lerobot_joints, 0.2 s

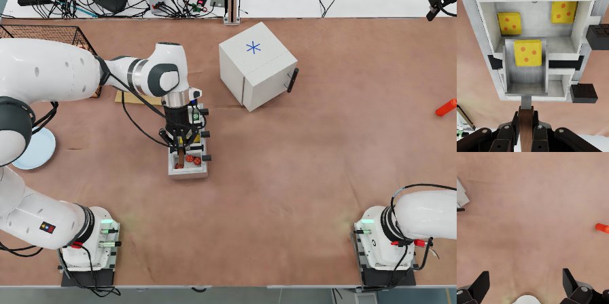R joints 1 -12 -2 -99 0 85 -5, 474 -533 502, -4 0 -100, 7 -100 0, 89. L joints -24 12 -18 -128 -21 108 -33, 242 191 151, -61 -2 -79, 6 -100 -3, 19. Camera -90 27 1044, 34 0 -94, 0 -100 0
{"right_j1.pos": 1.0, "right_j2.pos": -11.6, "right_j3.pos": -2.4, "right_j4.pos": -98.6, "right_j5.pos": 0.1, "right_j6.pos": 84.8, "right_j7.pos": -4.9, "right_grip.pos": 100, "left_j1.pos": -23.6, "left_j2.pos": 11.6, "left_j3.pos": -17.8, "left_j4.pos": -127.8, "left_j5.pos": -21.3, "left_j6.pos": 107.9, "left_j7.pos": -33.5, "left_grip.pos": 21}

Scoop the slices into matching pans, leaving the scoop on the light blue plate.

{"right_j1.pos": 1.0, "right_j2.pos": -11.6, "right_j3.pos": -2.4, "right_j4.pos": -98.6, "right_j5.pos": 0.1, "right_j6.pos": 84.8, "right_j7.pos": -4.9, "right_grip.pos": 100, "left_j1.pos": -21.3, "left_j2.pos": 18.2, "left_j3.pos": -17.2, "left_j4.pos": -120.3, "left_j5.pos": -23.8, "left_j6.pos": 99.0, "left_j7.pos": -31.7, "left_grip.pos": 0}
